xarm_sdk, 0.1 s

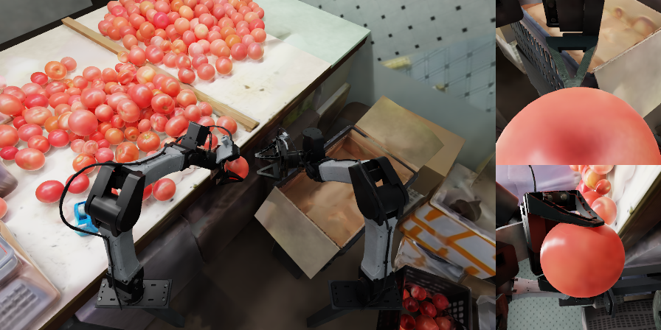R 375 -29 145, -8 99 -11, 0 -11 -99, 98. L 364 43 128, 6 -86 -51, -100 -8 3, 79. Camera -165 27 923, 57 -2 -82, 0 -100 2
right.set_servo_cartesian([374.6, -29.0, 144.7, -96.2, 0.6, 4.5])
right.set_gripper_position(850)
left.set_servo_cartesian([364.1, 42.9, 128.1, 177.0, -59.2, -82.6])
left.set_gripper_position(688)

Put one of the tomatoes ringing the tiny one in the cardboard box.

right.set_servo_cartesian([374.6, -29.0, 144.7, -96.3, 0.6, 4.5])
left.set_servo_cartesian([363.9, 42.9, 128.2, 177.0, -59.3, -82.6])
left.set_gripper_position(672)
